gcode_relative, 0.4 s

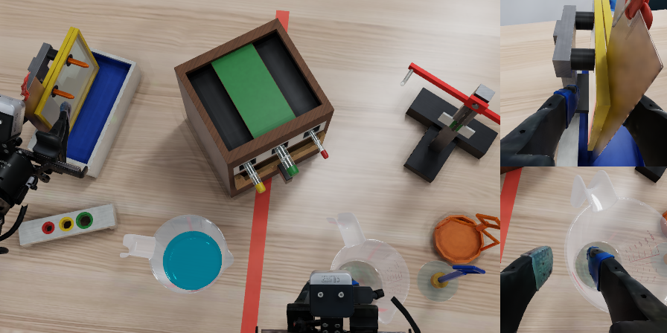R 224 -98 77, 77 0 -63, 11 -98 14, 28. L 394 273 102, 92 -18 -35, -19 -98 0, 28. Camera 132 -12 818, 28 4 -96, 13 -99 0

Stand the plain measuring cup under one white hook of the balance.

T1 G91 G1 X0.5 Y0.1 Z0.3 A-0.2 B0.2 C0.1 S24.5
T2 G91 G1 X0.0 Y0.0 Z0.0 A0.0 B0.0 C0.0 S28.2
